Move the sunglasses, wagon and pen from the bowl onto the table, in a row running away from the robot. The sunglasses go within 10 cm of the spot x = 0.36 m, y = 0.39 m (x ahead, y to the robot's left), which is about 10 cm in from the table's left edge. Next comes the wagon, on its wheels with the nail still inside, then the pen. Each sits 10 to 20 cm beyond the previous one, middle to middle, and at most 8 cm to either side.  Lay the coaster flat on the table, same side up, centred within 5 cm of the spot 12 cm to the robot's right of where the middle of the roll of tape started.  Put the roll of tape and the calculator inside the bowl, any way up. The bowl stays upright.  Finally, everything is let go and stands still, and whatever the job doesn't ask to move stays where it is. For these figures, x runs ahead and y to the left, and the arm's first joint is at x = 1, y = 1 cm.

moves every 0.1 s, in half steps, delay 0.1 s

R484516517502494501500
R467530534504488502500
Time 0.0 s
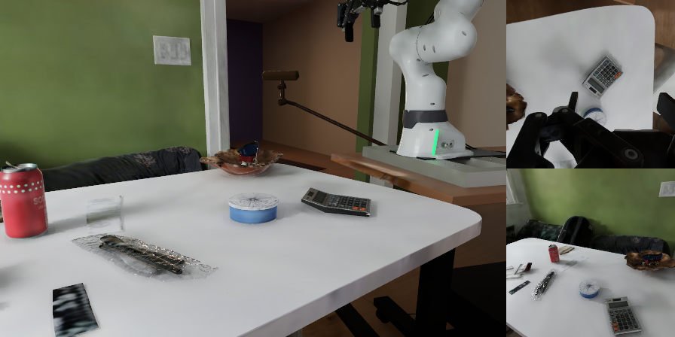C512 R562469472503598479540480411088e665393543

R449546550506482502500
R435558562505480504500
R431562567506478502500
R449546550504484502500
R450544548506484502500
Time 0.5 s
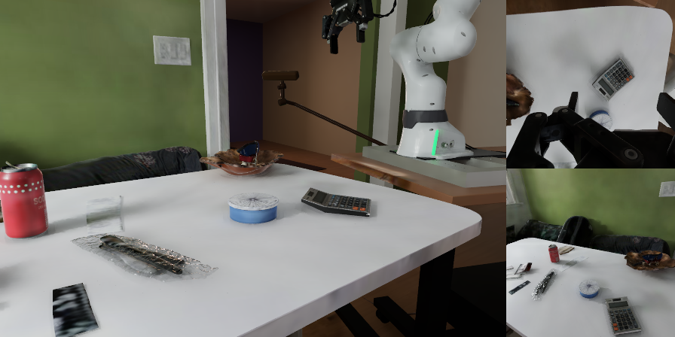C512 R555477480504598482549482415088e660390541

R446544551505482504500
R439548559506480507500
R451538549505484504500
R451542551505484504500
R447544554505482504500
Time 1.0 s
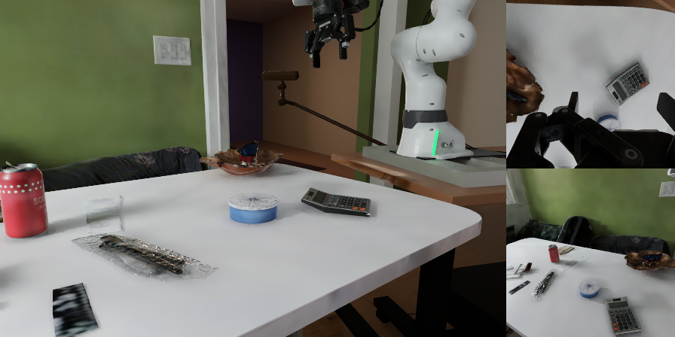C512 R546485488505599484557484419088e652386538

R439548559507478505500
R450538548506484502500
R446540551506484502500
R441540553507482503500
R432544560507478505500
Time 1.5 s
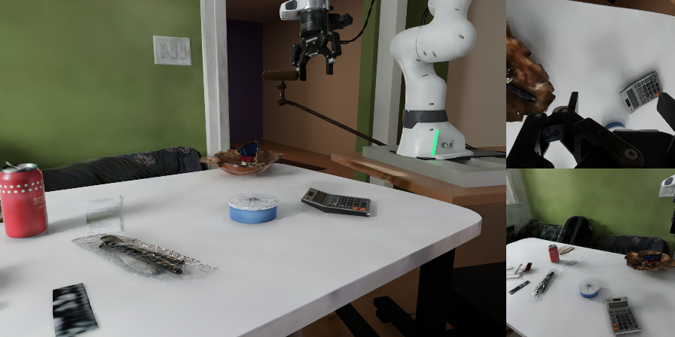C512 R539493496504599487565487425088e643384536

R445534549507482503500
R442536552507482503500
R438540555507482503500
R431544562507478503500
R444536552507484503500
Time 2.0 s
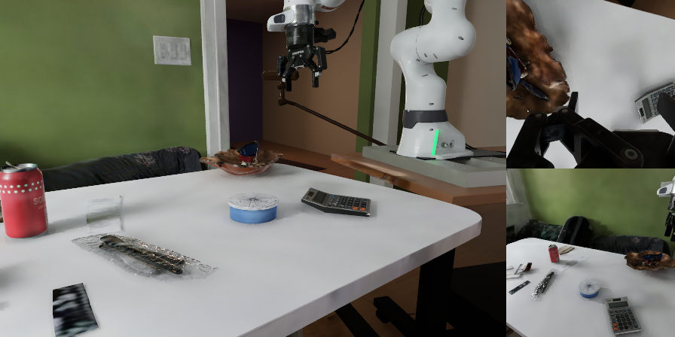C512 R531501505504599489573490433088e633382533

R443538554507484503500
R438542555507482503500
R433546563507478503500
R444536552507482503500
R443540554507482503500
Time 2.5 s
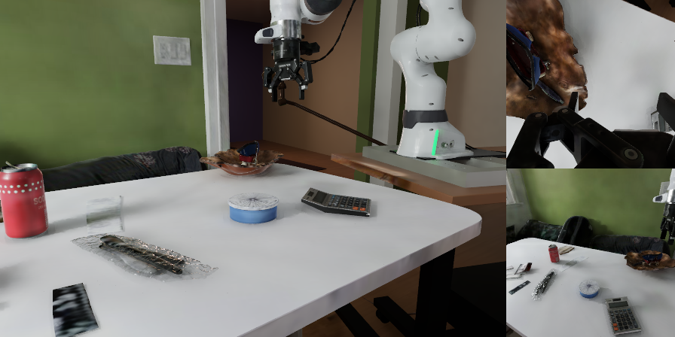C512 R522509513503600492580493441088e621382529

R438542555507482503500
R434546559507478503500
R445536549504484502500
R443540548504484502500
R443538543501486503500
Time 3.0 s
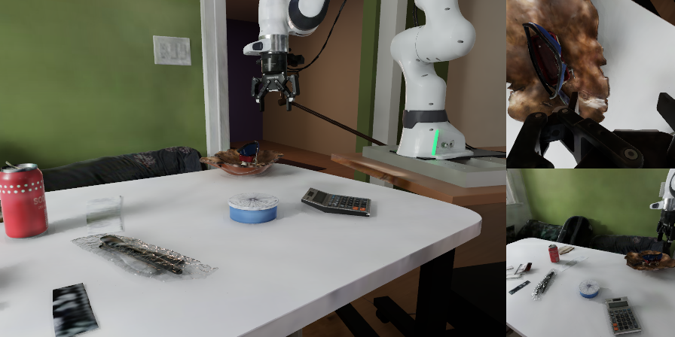C512 R514517523502600497586497450088e610384526

R444536542501486503500
R446534541501486503500
R457526532501490503500
R461522525501492503500
R466516520498492504500
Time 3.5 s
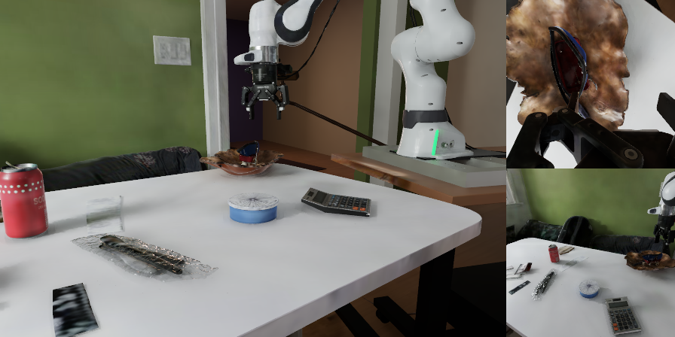C512 R507523530502600500590498457088e600387522

R469512517498494504500
R473510517498494504500
R473510517
R476510516499496502500
R474510515
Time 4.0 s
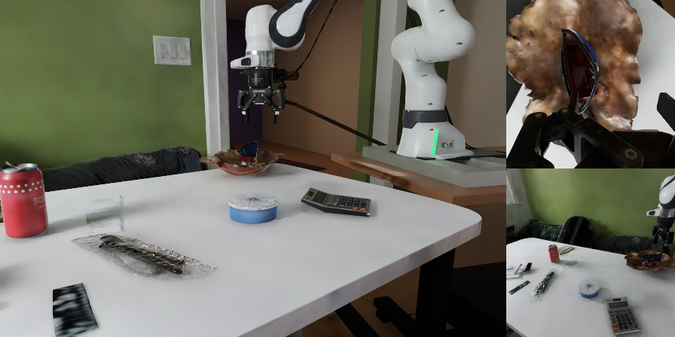C512 R504526532501600501592499460088e596389521

R478508512499496502500
R479506509
R482502506
R486500503
R488498504
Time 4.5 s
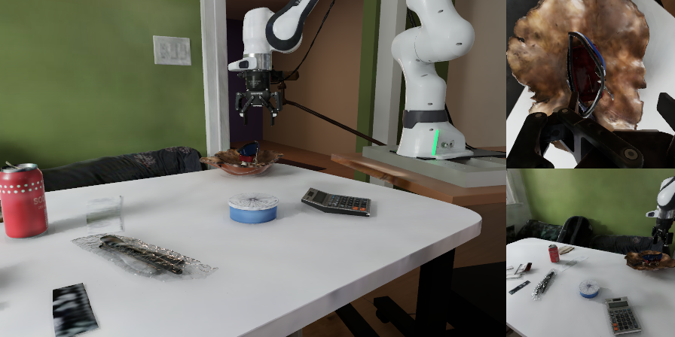C512 R502527534501600502592500462088e594390521

R488498502
R488498502
R488498502
R488498502
R488498502
R490498502
R492500503
R496500500
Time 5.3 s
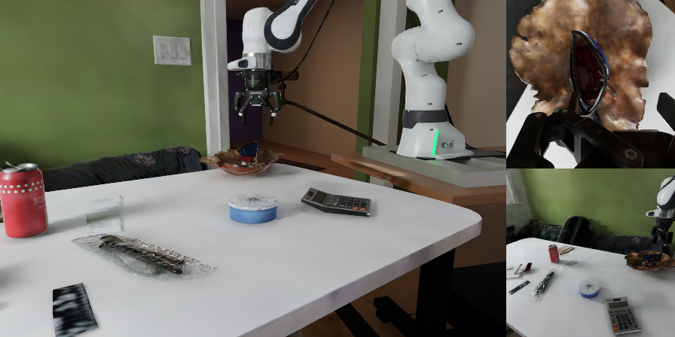C512 R501527534500600501593500462088e593390521

hold
hold
hold
R498524499498500499460
R500548500498500499460
R499568502500500500460
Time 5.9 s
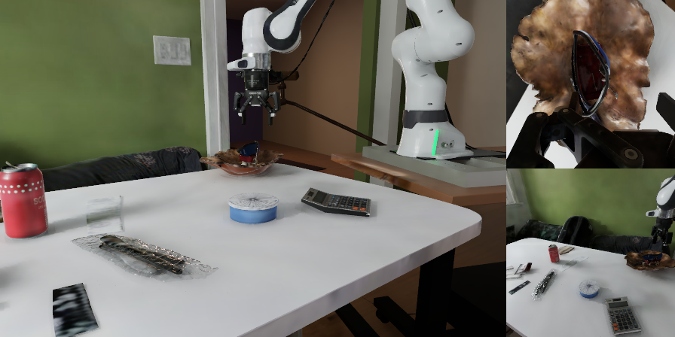C512 R501528534500600500593500462079e592391521

R500574504500500500465
R501568503502500501480
R501550503500498500488
R500536500
R499524497
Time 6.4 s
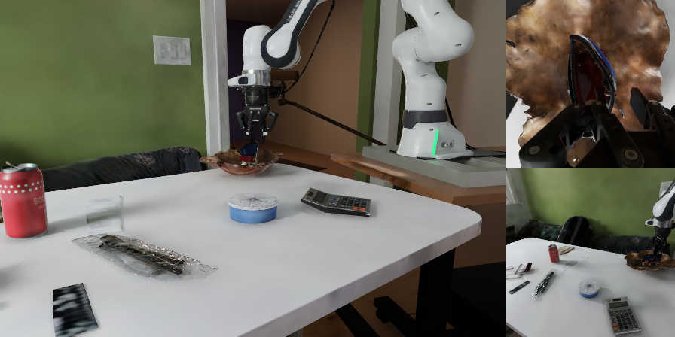C512 R501540535500600500593500462036e585395519

R496518498
R499516497
R499518497
R499520497
R499520497
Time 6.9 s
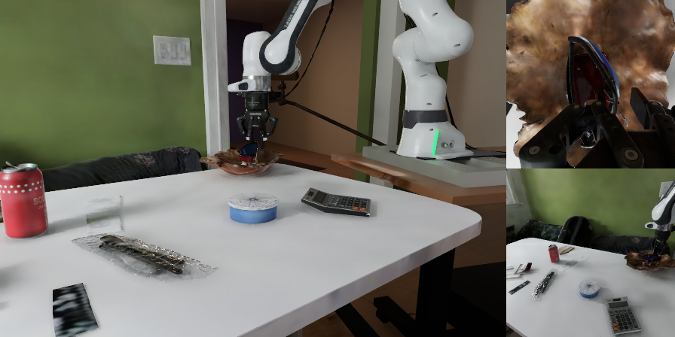C512 R501544535500600500593500463036e582397518

R499514497
R499508497
hold
R497498497
R499498497
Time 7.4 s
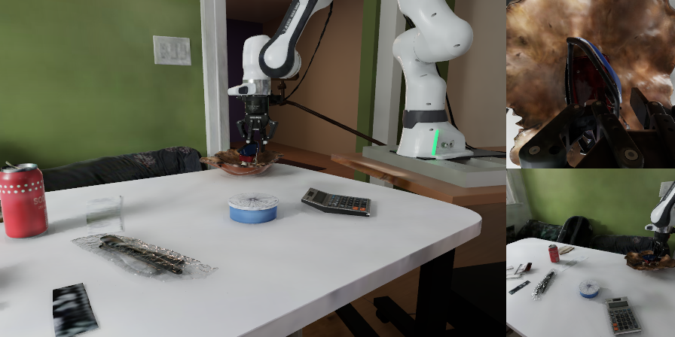C512 R501546536500600500593500463036e580398518

hold
hold
hold
R501498498500500500464
R501498498500500500464
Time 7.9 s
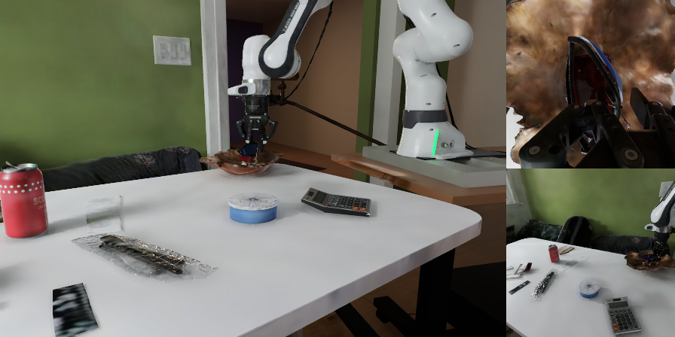C512 R501546535500600500593500463035e580398518

R501498498500500500465
R501498498500500500481
R501498498500500500492
R500498500500500500492
R500498500500500500492
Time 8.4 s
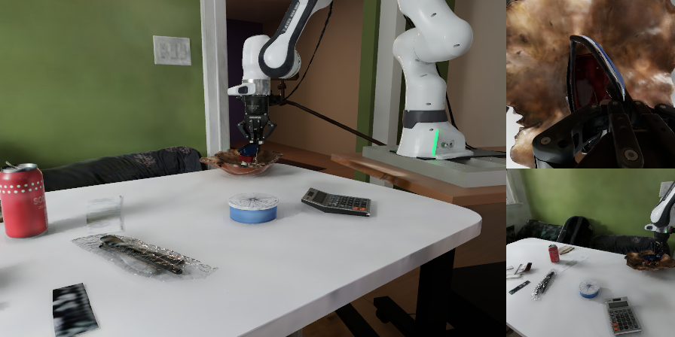C512 R501546535500600500593500463008e581398518

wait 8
R502474501
R502448501
R504410502
R508376501
R513394501
R516426498
R520464498
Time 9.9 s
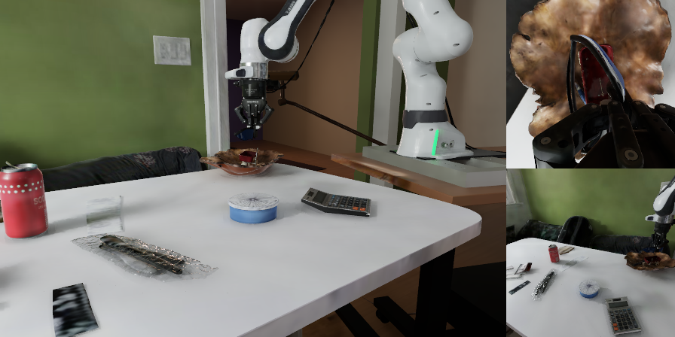C512 R498532535498600498593501464008e587393520

R524494499504504495493
R522506500504504495493
R517506501503504497493
R512504503
R511502505
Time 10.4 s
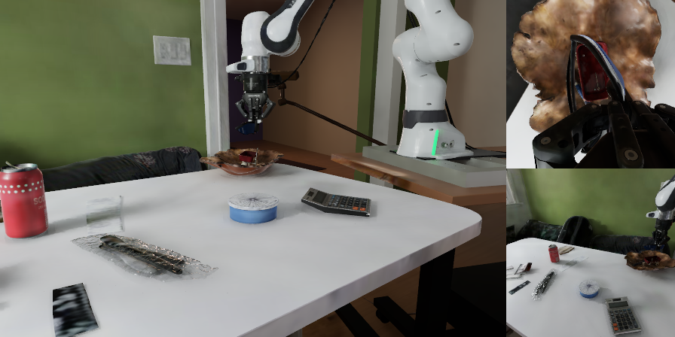C512 R500529535499600498593500463008e591391521

R509502504
R509502504
R509502504
R509502504
R509502504
R508500501
R506500500
hold
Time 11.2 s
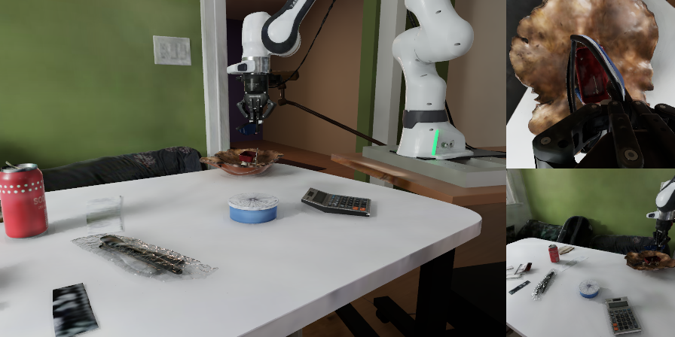C512 R500530535500600499593500462008e591391521

hold
hold
hold
hold
hold
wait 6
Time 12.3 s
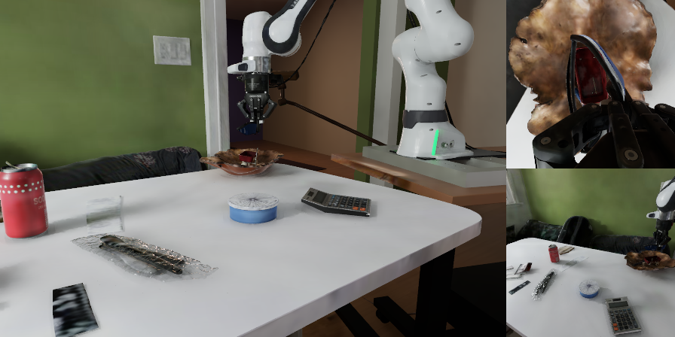C512 R501529535500600500593500462008e592391521

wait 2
R513496475500502500493
R525492450500504500493
R538490425500508500493
R546488411500508500493
R550486406500508500493
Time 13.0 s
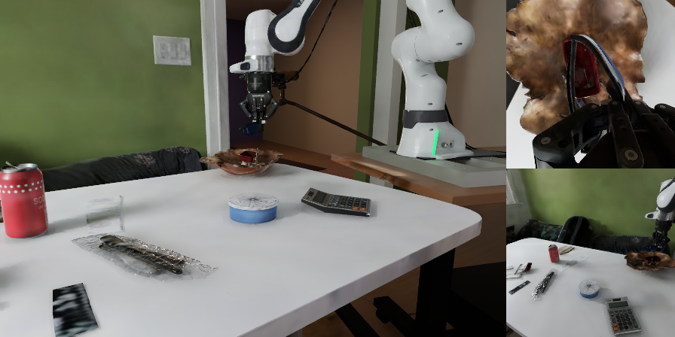C512 R504529529500600501592500460008e594390520

R540488430497506501493
R539492432497508501493
R539496432497508501493
R543498423500510500493
R534498434500506500493
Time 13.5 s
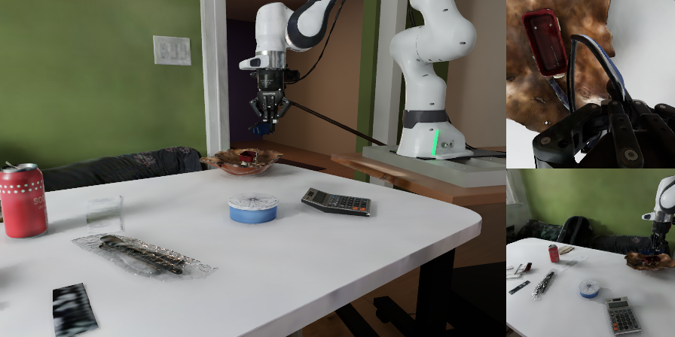C512 R512528515500600500589500455007e601387520

R535500430499506502493
R536500428499508502493
R541502422499510502493
R533500436498508499493
R535500432498506499493
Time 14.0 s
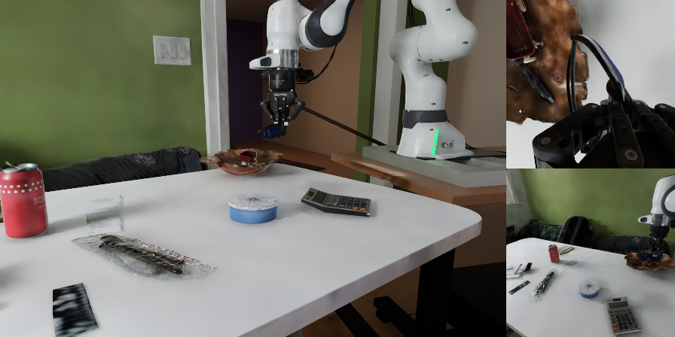C512 R519529501500600501587500450007e604386518

R533498431498508499493
R539500421499510502493
R531500435499506502493
R535500432499506502493
R535500430500508500493
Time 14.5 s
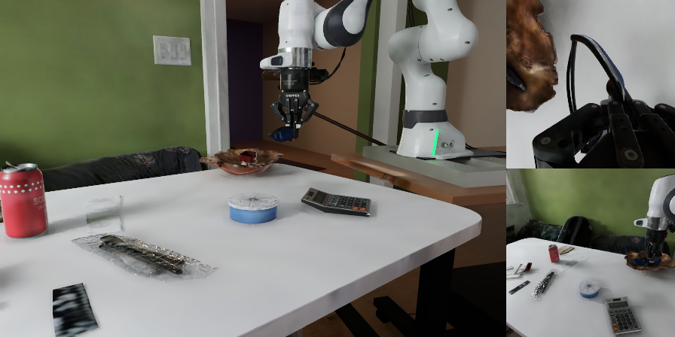C512 R526529488500600501584500446007e607385517

R539500421500510500493
R531500435500508500493
R533500431498506499493
R535502430498508499493
R538502423498510499493
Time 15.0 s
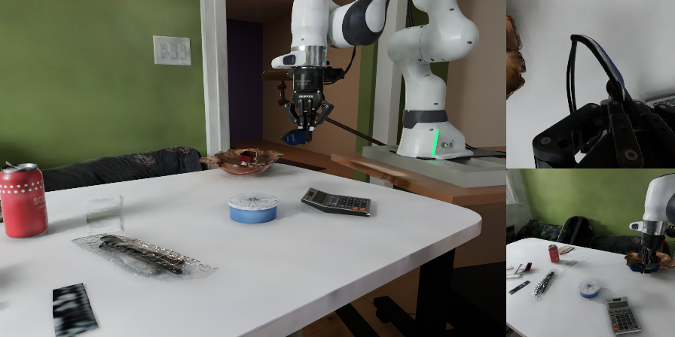C512 R532530475500600501582500442007e608385514

R531502435500508500493
R534504429500508500493
R534504428500508500493
R538506418500508500493
R528506433500506500493
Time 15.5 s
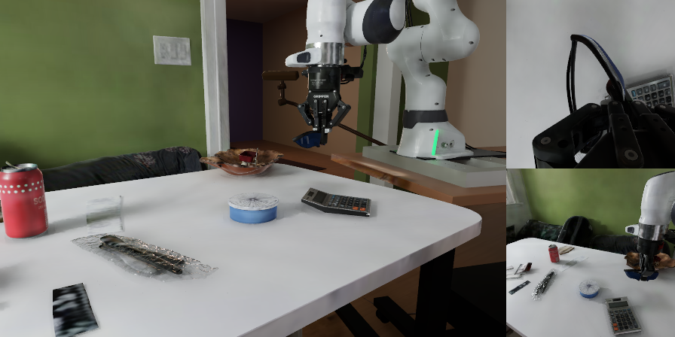C512 R540530462500600500578500438007e610385512

R527508429500508500493
R525510424500508500493
R530512413500510500493
R521514424501508498493
R521516418501508498493
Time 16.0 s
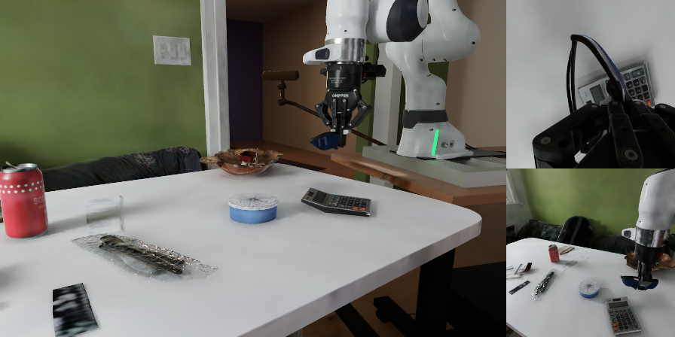C512 R548529450499600500575501434007e611385510

R521518413502508496493
R525520404502508496493
R519520417502506496493
R522520416502508496493
R523520412503508497493
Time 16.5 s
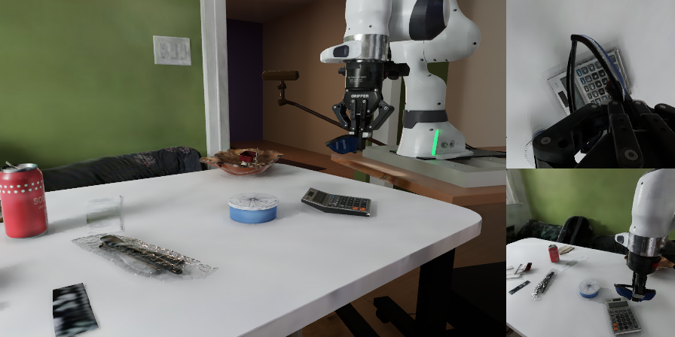C512 R555530437499600499572500431007e611386505

R529520404503510497493
R523520419503508497493
R526520416504508495493
R527520414504508495493
R533520405504508495493
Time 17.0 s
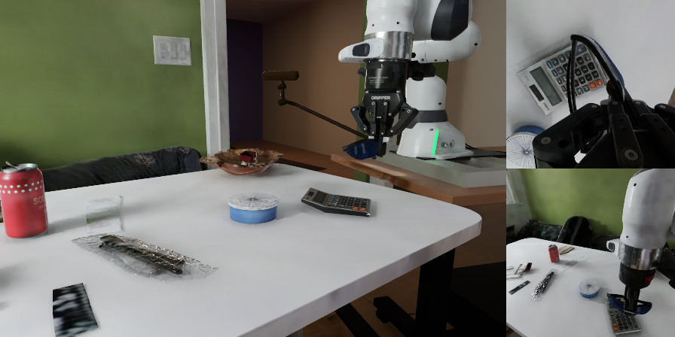C512 R560530426498600499569501427007e610388500

R527520418504506495493
R528528416504508495493
R529534415504510495493
R532540407504512495493
R525536424505508493493
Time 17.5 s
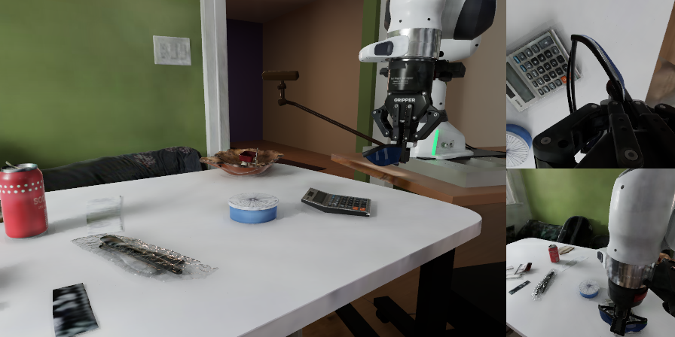C512 R567532412497600498564500423007e608391493

R522558431505506493493
R516576442504504495493
R509576452504504495493
R504586458
R499586465
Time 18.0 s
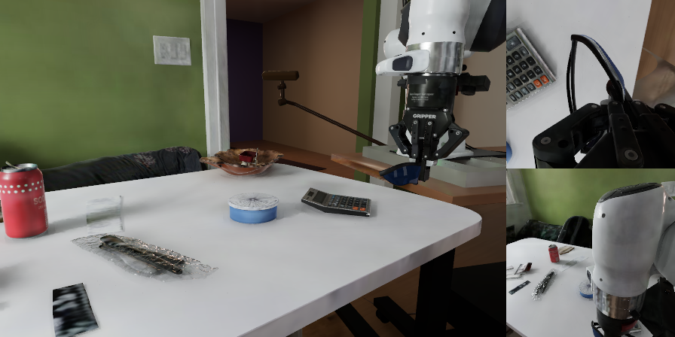C512 R572538404498600500562501422007e606396486

R496584472
R495574476
R494564478
R493554480
R492548482
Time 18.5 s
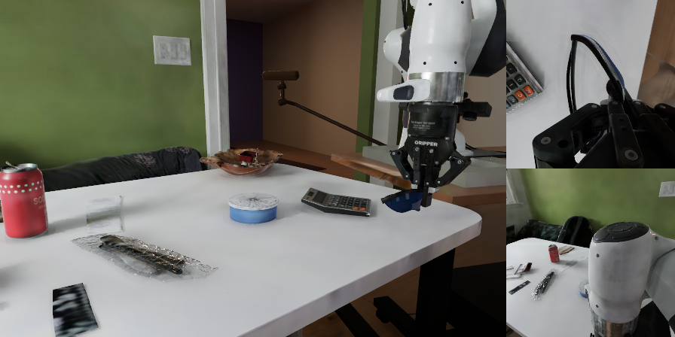C512 R573550402500600500562500421007e603402478

R492542482
R492542484
R492540484
R494542484
R494538484
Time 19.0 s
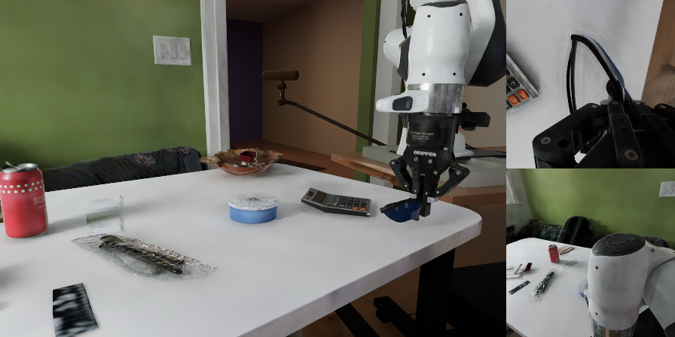C512 R573554401500600500562500421007e601405476

R494534484
R494528484
R494524484
R494522484
R494522484
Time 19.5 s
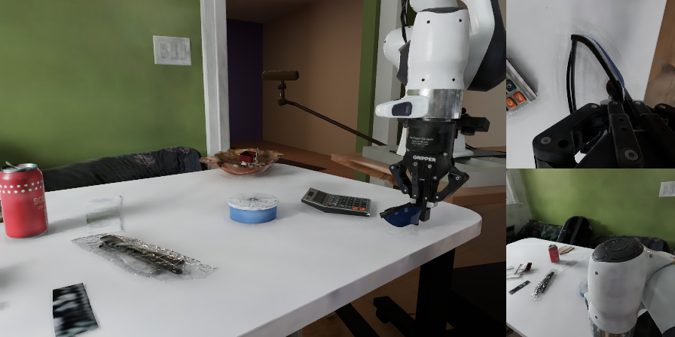C512 R572556401500600500562500421007e601406475

R495520487
R498518490
R498510495
hold
hold
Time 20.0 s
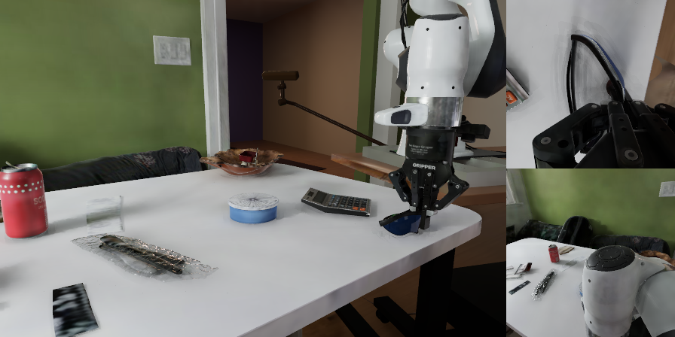C512 R572559399500600500561500421007e600409472

R501498503
R503498503
R502498505
R502498505
R500498504
R500498504
R502498505
R503498503
R503498503500500500540
R503498503500500500540
R503498503500500500540
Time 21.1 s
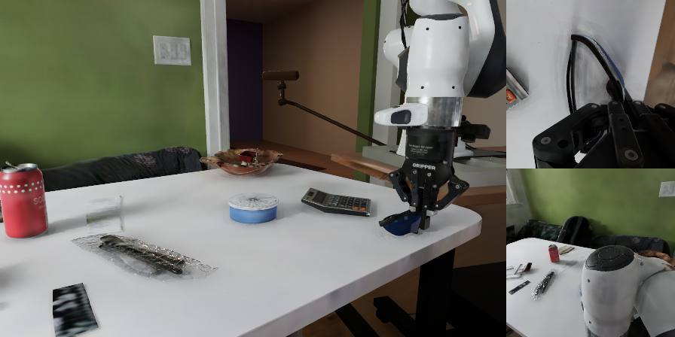C512 R572559399500600500561500421013e600409472

R500498504500500500528
R500498504500500500516
R500498504
R500498504
R503498503
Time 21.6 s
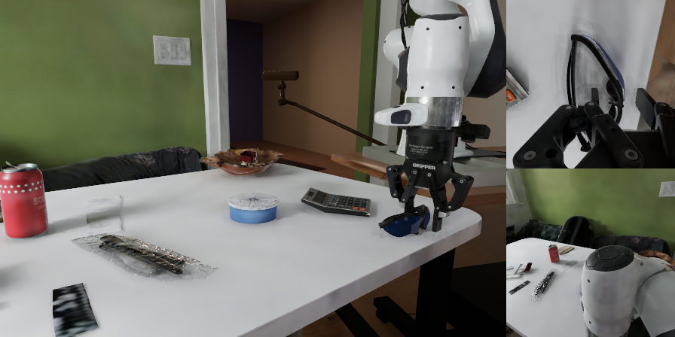C512 R572559399500600500561500421048e600408473

R503498503
R503498503
R503498503
R503498503
R503498503
R502470505
R500440504
R499396508
R500356515
R487354553503494499500
R474368589503490497500
R467414612502486496500
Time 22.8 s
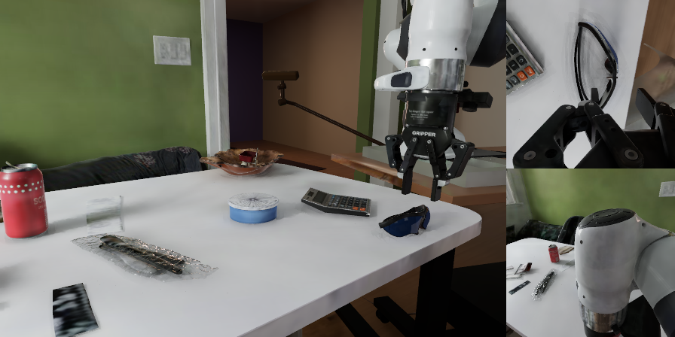C512 R568542399497600500562502421048e603401480

R464454619502484496500
R465482615500484494500
R482494581500486494500
R480496574498488495500
R476492573497486497500
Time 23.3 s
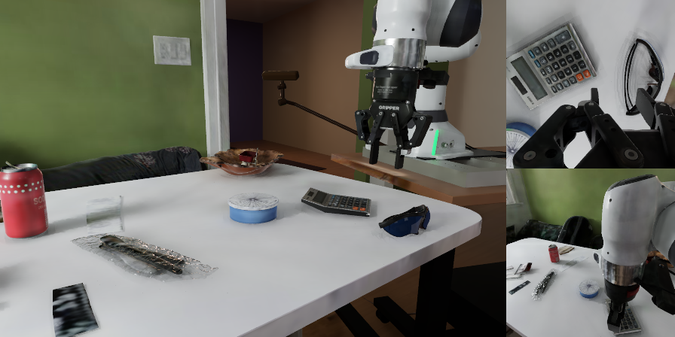C512 R560535417497600503567504426048e605392492

R468490582497486497500
R474488569497488497500
R472486573496488498500
R471484575496486498500
R467486584496486498500
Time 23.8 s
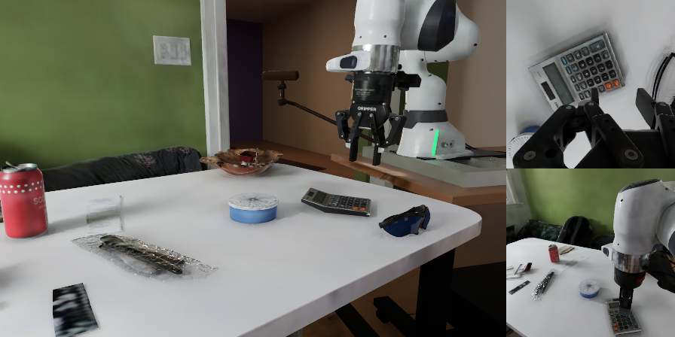C512 R553536429497600504572505430048e605391497

R475486570496488498500
R472486573496488498500
R471486575496486498500
R466486583496484498500
R472486568496488498500
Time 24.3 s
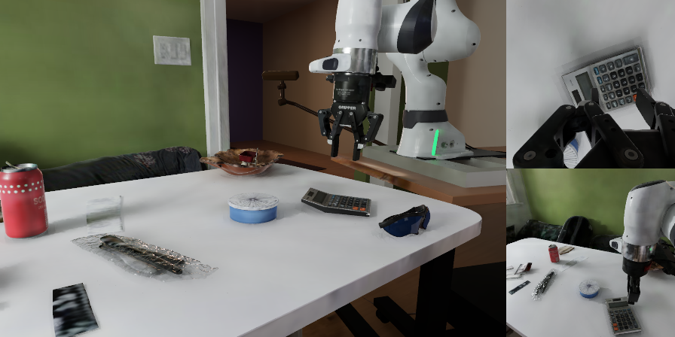C512 R547535441496600504575506435048e605389501

R470486572496488498500
R470486572496488498500
R466486581496486500500
R474486567496488500500
R473486571496488500500
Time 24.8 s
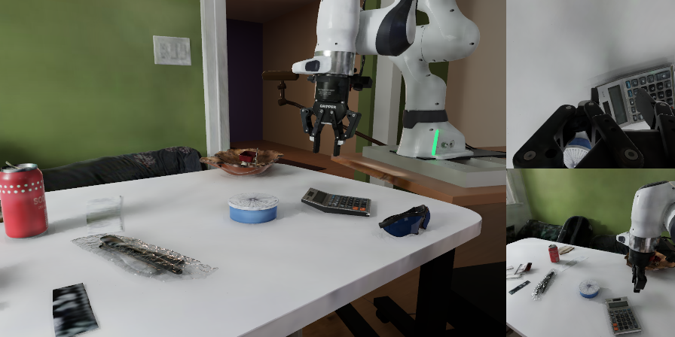C512 R539535456495600504580507440048e604388506

R470486572496486498500
R464486581496484500500
R472486567496488500500
R472488568496488500500
R471488570496488500500
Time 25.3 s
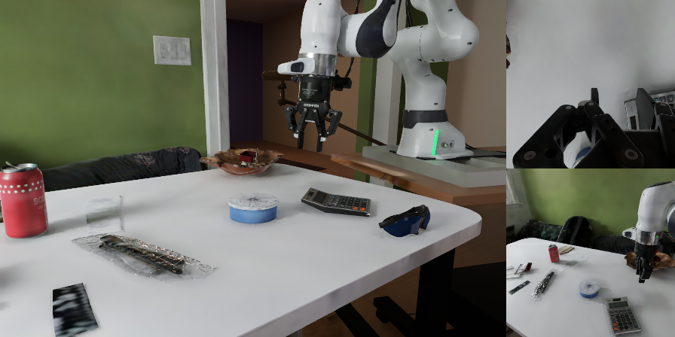C512 R531535469494600505584507446048e603387510

R465488579496486500500
R473488565496488500500
R472488568496488500500
R472488568496488500500
R466488577496486500500
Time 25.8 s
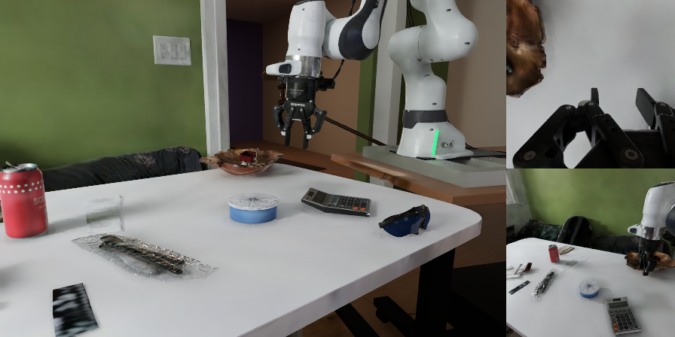C512 R525535481493600505587508451048e602387512

R472488562496488500500
R469488565496488500500
R465490568496488500500
R458490576496486500500
R464490561496488500500
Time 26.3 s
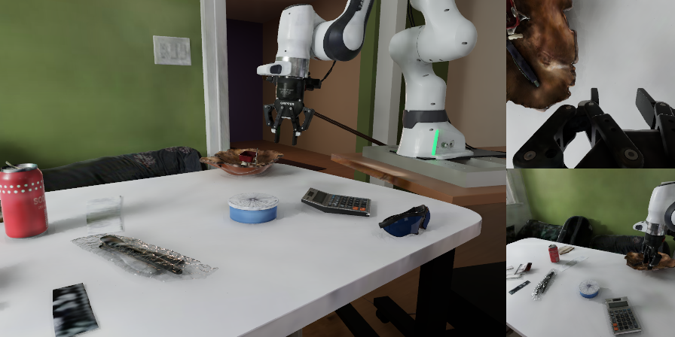C512 R519534494493600505590509457048e601387515

R456492564496488500500
R453494565497488501500
R445496575497486501500
R453500561497488501500
R450502564498488499500
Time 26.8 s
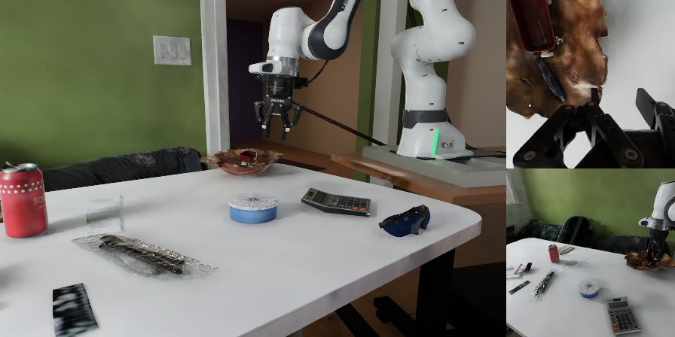C512 R513532507491600504592510462048e600387518

R448506567498488499500
R443506576498486499500
R452506563498488499500
R452506564498488499500
R453506561498488499500
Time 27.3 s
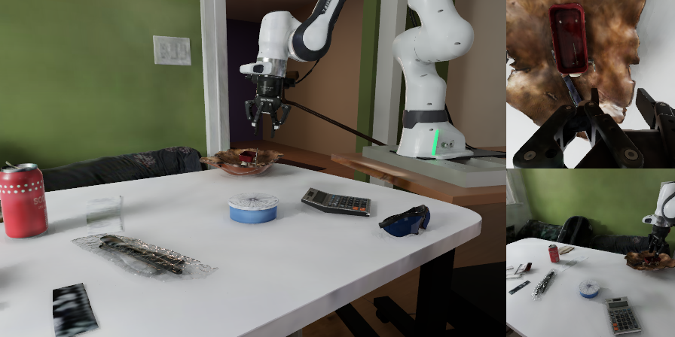C512 R505532520490599504594511468048e596389520

R454504559496488498500
R455504555496490498500
R465504544497490497500
R468506535497492497500
R474506526497492497500
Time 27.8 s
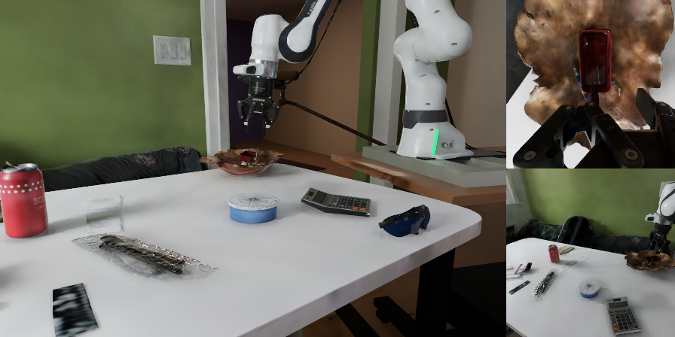C512 R500532530489599504595512473048e592390521

R476504522496492498500
R478504521496494498500
R479504519494494498500
R479504519494494498500
R480504518495494496500
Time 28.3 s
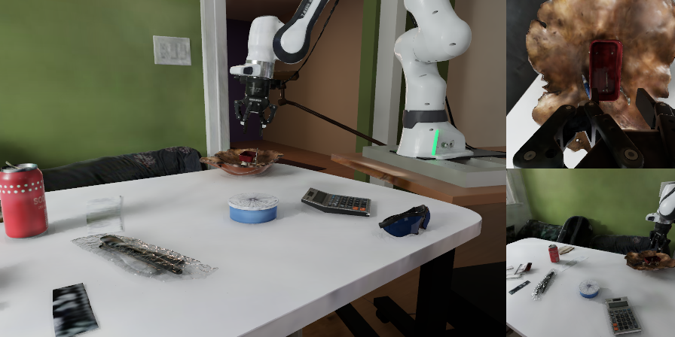C512 R497532534488599505596512475048e591391522

R483504515495494496500
R485504509494496498500
R488504504494496498500
R489504500494496498500
R489504500494496498500
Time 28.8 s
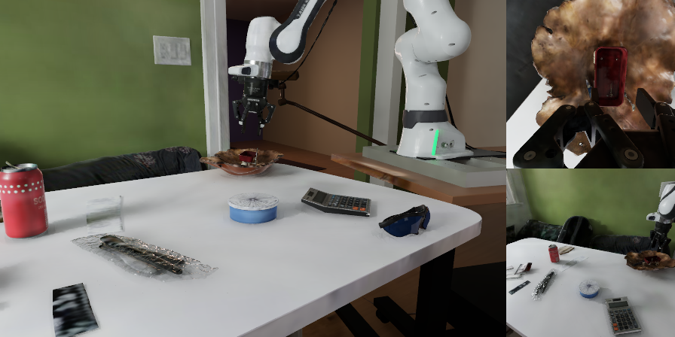C512 R496532537489599505596512476048e589392523

R490504498494496498500
R490504498494496498500
R490504498494496498500
R490504498494496498500
R490504498494496498500
R491504501
R494504500
R496504500
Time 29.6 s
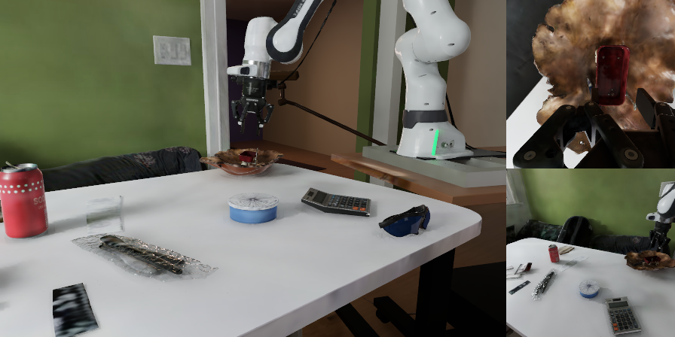C512 R495532537489599503597511477048e589392523

hold
hold
hold
hold
hold
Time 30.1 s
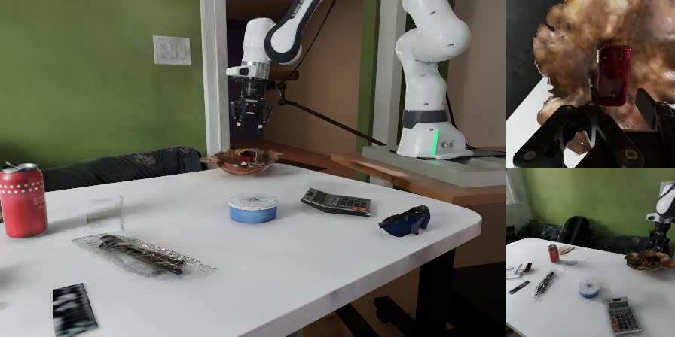C512 R494533537490599502597511477048e588393523

hold
hold
R502524501502502501540
R500548500502502501540
R500570500504504502539
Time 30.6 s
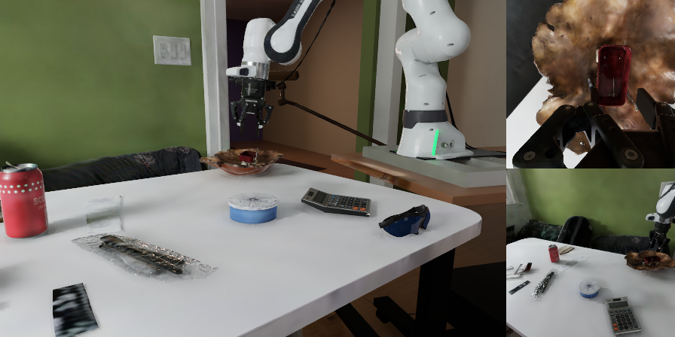C512 R495534537490599502597510477055e587393523

R497578503506504502526
R496574505506502502514
R494556504
R490540502
R490528502
